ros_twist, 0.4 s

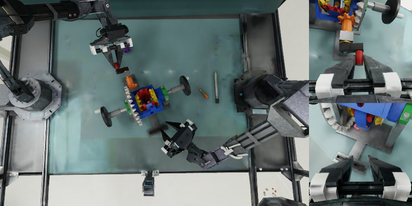R -137 -68 60, 56 60 -57, 73 -69 -1, 31. L 107 126 102, -79 -13 -59, -35 89 27, 13. Camera -161 -10 797, 16 -2 -99, -2 -100 2

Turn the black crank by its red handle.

right_twist: {linear: {x: 0.000, y: 0.000, z: 0.000}, angular: {x: 0.00, y: 0.00, z: 0.00}}
right_gripper: {position: 0.031}
left_twist: {linear: {x: 0.008, y: -0.022, z: 0.017}, angular: {x: 0.00, y: 0.00, z: 0.00}}
left_gripper: {position: 0.008}
